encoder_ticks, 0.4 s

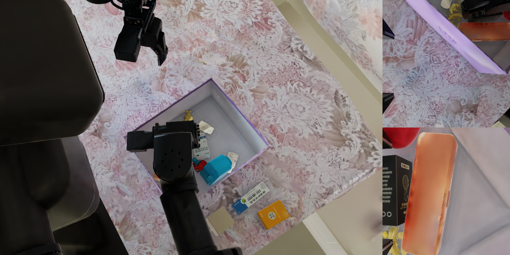R joints -31 -23 86 -104 63 16 84, 254 15 29, 10 -2 -100, 38 92 2, 106. L joints 14 72 -14 -139 -22 14 -82, 246 258 181, -10 -14 -98, -82 57 0, 70. Camera 173 -221 955, 13 31 -94, 92 -39 0
1697,1791,3030,862,2761,2225,3001,106,2207,2872,1884,468,1793,2212,1111,70

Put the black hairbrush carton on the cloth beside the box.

1697,1792,3033,866,2761,2221,2995,43,2207,2872,1884,468,1793,2212,1111,70
